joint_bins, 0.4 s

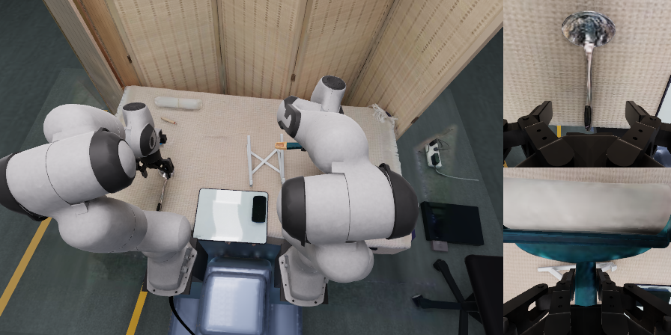R joints -29 -19 31 -151 18 133 29, 405 -228 207, -1 7 -100, -100 -6 1, 24. L joints 0 -11 17 -162 11 135 -37, 274 346 108, -29 -1 -96, 1 -100 0, 85. Camera -169 -47 1103, 46 2 -89, 6 -100 2

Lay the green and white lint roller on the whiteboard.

152 110 129 114 139 123 105 0 128 128 128 128 128 128 128 254
